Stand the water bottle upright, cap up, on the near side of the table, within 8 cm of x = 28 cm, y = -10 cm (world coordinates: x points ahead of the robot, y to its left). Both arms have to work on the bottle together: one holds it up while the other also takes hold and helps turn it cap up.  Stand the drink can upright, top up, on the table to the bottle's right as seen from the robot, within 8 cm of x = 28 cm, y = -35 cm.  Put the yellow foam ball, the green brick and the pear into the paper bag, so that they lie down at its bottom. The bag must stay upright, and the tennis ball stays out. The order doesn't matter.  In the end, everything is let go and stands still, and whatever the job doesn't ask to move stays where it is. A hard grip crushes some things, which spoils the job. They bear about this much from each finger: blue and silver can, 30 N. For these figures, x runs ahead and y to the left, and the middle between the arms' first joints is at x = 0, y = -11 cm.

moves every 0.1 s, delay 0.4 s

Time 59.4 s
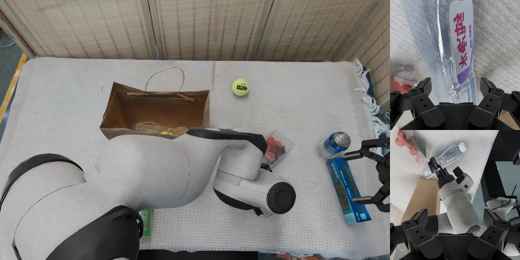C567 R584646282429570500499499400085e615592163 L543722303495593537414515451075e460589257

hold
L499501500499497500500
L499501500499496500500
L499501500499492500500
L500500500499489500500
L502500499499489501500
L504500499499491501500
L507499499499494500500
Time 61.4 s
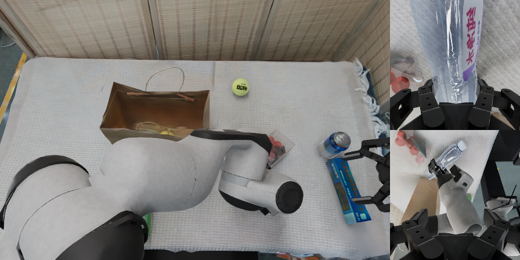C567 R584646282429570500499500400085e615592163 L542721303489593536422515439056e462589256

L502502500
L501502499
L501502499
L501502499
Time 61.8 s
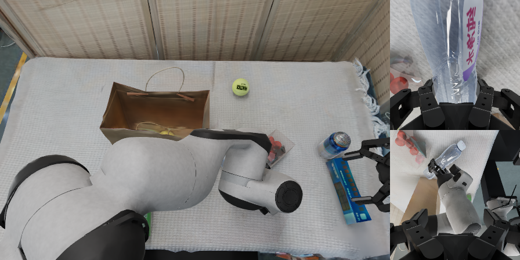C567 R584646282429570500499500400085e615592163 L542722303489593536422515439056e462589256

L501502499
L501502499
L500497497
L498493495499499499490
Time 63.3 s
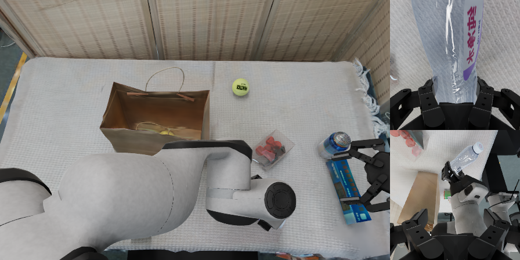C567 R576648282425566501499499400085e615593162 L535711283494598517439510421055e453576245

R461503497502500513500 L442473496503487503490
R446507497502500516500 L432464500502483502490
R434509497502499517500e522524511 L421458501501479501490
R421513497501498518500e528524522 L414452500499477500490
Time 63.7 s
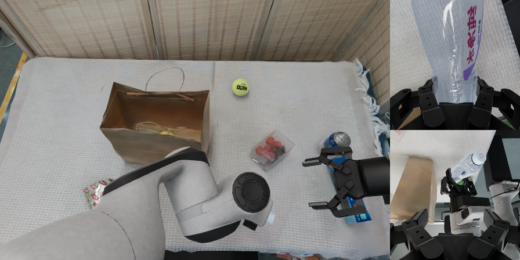C567 R562652280417556501498499400085e616596161 L521699280496599510455507411055e448564221

R423514497501498515500 L418456497500479500490
R431513498500498512500 L426462492500482500490
R450507500500498508500 L443475487500486501490
R466502501500498506500 L456486483500490501490
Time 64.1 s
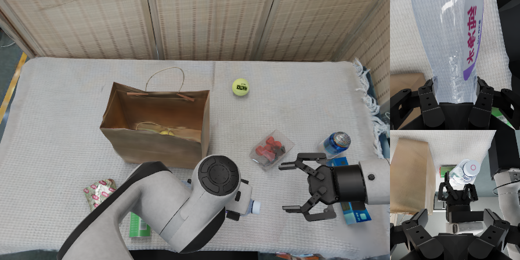C567 R546655278411545503497500400085e619600161 L506690281499600504471503404055e449561201

R482497503501499505500 L471494483501493502490
R491494503501499504500 L480499484501496502490
R496493503501499504500 L485501485501497502490
R496493502501499504500 L486501486501497502490
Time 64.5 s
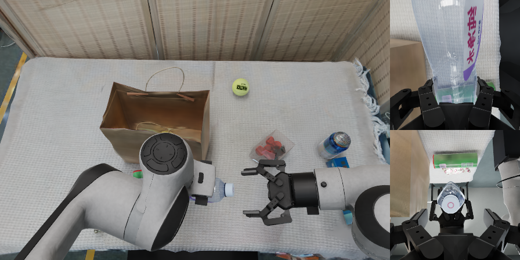C567 R527661277407538502498499400085e625602168 L489678282501600501487502401055e446562185

R496493502501499504500 L486500487501497502490
R496494502501499504500 L486500488501497502490
R496494502500499504500 L487498490502498502490
R497496502500499503500 L490496493502498502490
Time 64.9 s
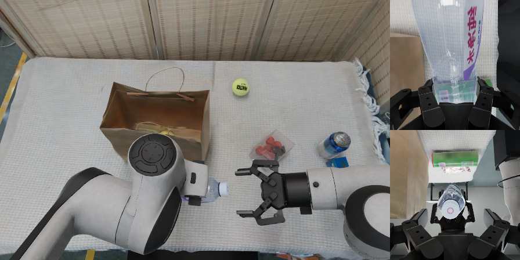C567 R525662277407537502498500400085e626603171 L486678281501600501490501401055e445562182

R498497502 L494494497503499501490
R500499502 L498494500
R502500503 L501496501
R503502502 L502499501
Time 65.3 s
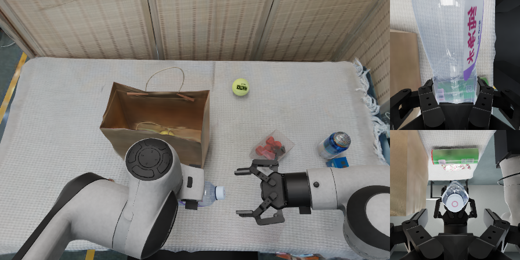C567 R524660277406535502498500400085e627604171 L484679279500600500491500400055e445563180

R503502502 L502502501
R502502500 L502503501
R501503499 L502503501
R501503499 L502503501
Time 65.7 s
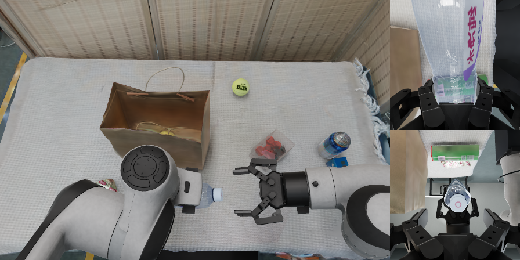C567 R523659277405533501499500400085e628606171 L482677278499600503491503400055e445564175

R501503499 L502503501
R501503499 L502503501
R501503499 L502503501
R501503499 L502503501
R501503499 L502502502
R501503499 L502501502
R501503499 L502499503
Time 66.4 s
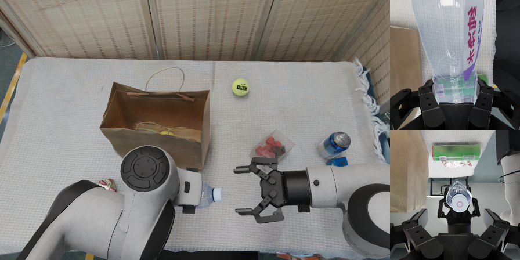C567 R524659278406533502498501400085e628606171 L482677278499600503492503400055e445564175

R501502499 L502498504
R501502499 L502498504
L502498503
L501498502
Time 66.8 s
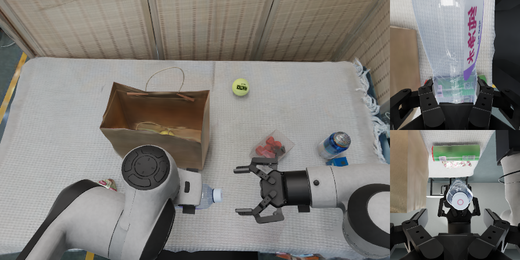C567 R524660278406533502498500400085e628606172 L482678277499600502492502400055e445564176

hold
hold
hold
hold
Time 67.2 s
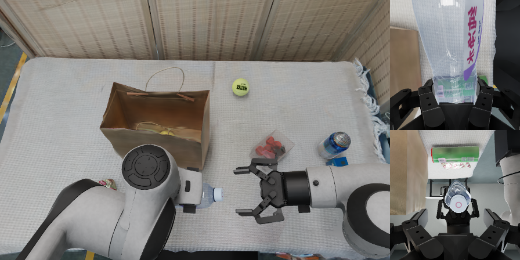C567 R524660278406534501499500400085e628605172 L483678278499600503492502400055e445563176

R498499500498501500500
R497500500495502500500
R494501499489504501500
R492502499483507501500
R487504499476510502500
R484506499470513502500
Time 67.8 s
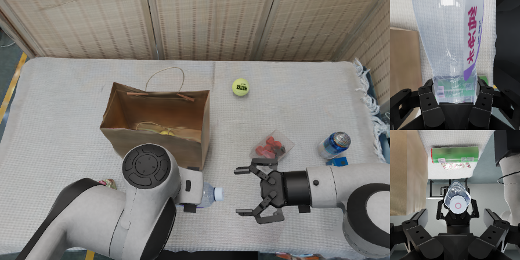C567 R524660278406534501498499400085e628605172 L483678278499600503492503400055e445563176

R482508499467514501500
R480510498466514500500
R478511498470513500500
R477512498475511499500e488473519
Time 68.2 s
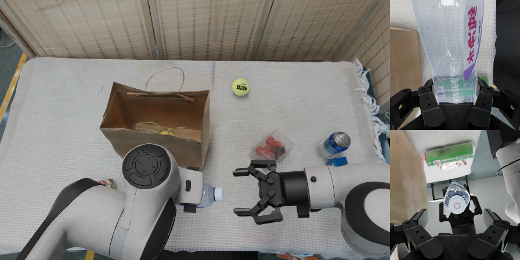C567 R523660277405533500493480402085e627604173 L483678278499600503492503400055e445563176

R468515499483509499500e494480530
R459518500489506499500
R461518499494504499500
R467515498497502499500
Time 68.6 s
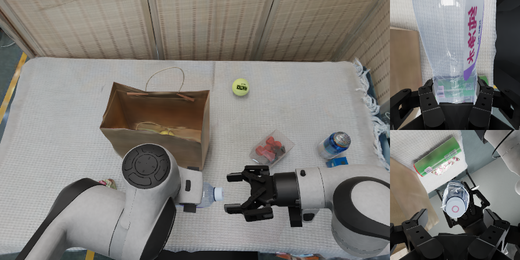C567 R518662277405532500483449416085e626598178 L483678278499600503492503400055e445563176

R481510499
R492506499499503501500
R499504500500504501500
R501503501500504501500e496495496
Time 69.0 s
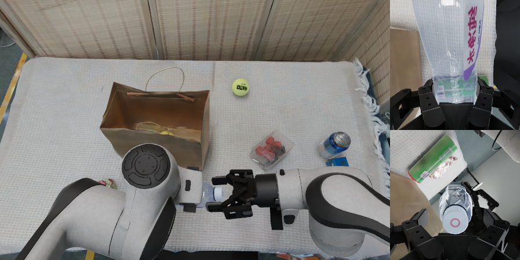C567 R507666277406533500479440423085e625595188 L483678278499600503492503400055e445563176

R501502500500504501460e495494497
R501503500501503501460
R501504499501502499460
R500503498501501499460
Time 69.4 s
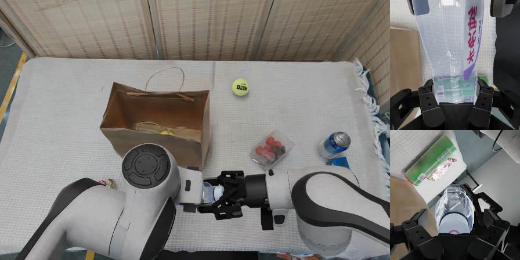C567 R504667277406533499479439423085e626595194 L483678278499600502492502400055e445563176

R500502497501501499460
R500502497501501499460
R501502497501501499460e495493497
R501502498501500499460e495494498
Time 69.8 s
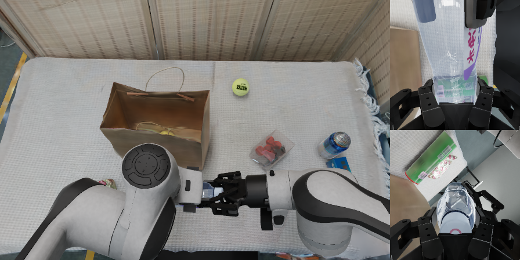C567 R504667278405532502478438424054e625594194 L483678278499600502492502400055e445563176

R501503498
R501503499
R501503499
R501503499
